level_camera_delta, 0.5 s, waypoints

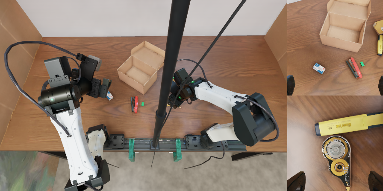R 145 813 399, -25 94 23, 69 1 73, 67. L -179 538 352, 29 66 70, 93 0 -38, 91. Camera 890, -1 89 46, 100 2 0

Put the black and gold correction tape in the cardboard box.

R485554512499502499507 L500500500500500500500
